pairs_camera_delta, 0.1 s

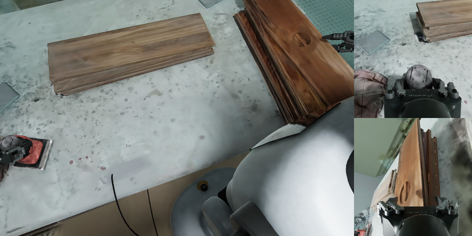R 571 -299 892, -86 -18 47, 45 14 88, 86. L -496 81 706, -6 -29 96, 100 -9 4, 63. Camera 823, 0 -39 -92

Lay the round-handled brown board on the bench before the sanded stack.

R: position x=-5 y=-2 z=+4 rotation rx=+0.0 ry=+0.1 rz=+0.1 grip=-27 | L: position x=+0 y=+0 z=+0 rotation rx=+0.0 ry=-0.1 rz=+0.0 grip=-41
